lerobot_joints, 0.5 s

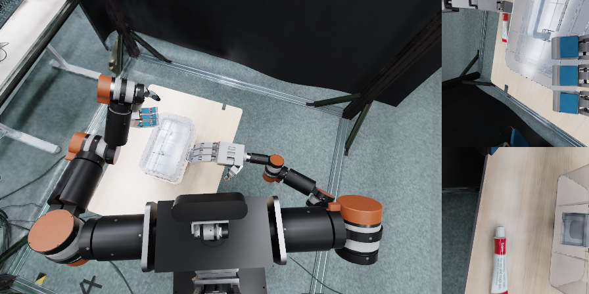R joints 122 -90 27 67 -39 27 -113, 297 -13 107, -5 19 -98, -68 -72 -11, 139, tips -101 -33 150, -163 -199 128, -133 -216 127, -103 -234 125. L joints -162 -97 -70 68 15 -132 78, 552 243 304, 26 -84 -48, -33 39 -86, 46, tips -101 64 137, -104 123 139, -76 137 136, -47 148 130. Camera -9 -26 1222, 35 -1 -94, -4 -100 -1
{"right_j1.pos": 121.9, "right_j2.pos": -89.8, "right_j3.pos": 27.5, "right_j4.pos": 67.2, "right_j5.pos": -38.7, "right_j6.pos": 27.5, "right_j7.pos": -113.1, "right_grip.pos": 98, "right_thumb_x.pos": -100.9, "right_thumb_y.pos": -33.2, "right_thumb_z.pos": 149.6, "right_index_x.pos": -163.1, "right_index_y.pos": -199.5, "right_index_z.pos": 127.6, "right_middle_x.pos": -132.6, "right_middle_y.pos": -216.0, "right_middle_z.pos": 126.9, "right_ring_x.pos": -103.2, "right_ring_y.pos": -233.8, "right_ring_z.pos": 124.9, "left_j1.pos": -162.4, "left_j2.pos": -96.8, "left_j3.pos": -70.0, "left_j4.pos": 68.0, "left_j5.pos": 14.9, "left_j6.pos": -132.5, "left_j7.pos": 78.2, "left_grip.pos": 31, "left_thumb_x.pos": -101.5, "left_thumb_y.pos": 63.6, "left_thumb_z.pos": 136.8, "left_index_x.pos": -104.1, "left_index_y.pos": 123.2, "left_index_z.pos": 138.6, "left_middle_x.pos": -76.1, "left_middle_y.pos": 137.1, "left_middle_z.pos": 136.3, "left_ring_x.pos": -46.8, "left_ring_y.pos": 147.9, "left_ring_z.pos": 130.2}

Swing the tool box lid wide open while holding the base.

{"right_j1.pos": 121.9, "right_j2.pos": -89.8, "right_j3.pos": 27.5, "right_j4.pos": 67.2, "right_j5.pos": -38.7, "right_j6.pos": 27.5, "right_j7.pos": -113.1, "right_grip.pos": 100, "right_thumb_x.pos": -100.6, "right_thumb_y.pos": -33.2, "right_thumb_z.pos": 149.6, "right_index_x.pos": -162.7, "right_index_y.pos": -199.0, "right_index_z.pos": 127.9, "right_middle_x.pos": -132.1, "right_middle_y.pos": -215.3, "right_middle_z.pos": 127.4, "right_ring_x.pos": -102.9, "right_ring_y.pos": -233.3, "right_ring_z.pos": 125.2, "left_j1.pos": -162.7, "left_j2.pos": -103.3, "left_j3.pos": -50.5, "left_j4.pos": 78.0, "left_j5.pos": 27.5, "left_j6.pos": -132.9, "left_j7.pos": 105.0, "left_grip.pos": 32, "left_thumb_x.pos": -101.6, "left_thumb_y.pos": 63.8, "left_thumb_z.pos": 136.7, "left_index_x.pos": -104.1, "left_index_y.pos": 123.2, "left_index_z.pos": 138.6, "left_middle_x.pos": -76.5, "left_middle_y.pos": 137.6, "left_middle_z.pos": 136.5, "left_ring_x.pos": -46.8, "left_ring_y.pos": 147.9, "left_ring_z.pos": 130.2}
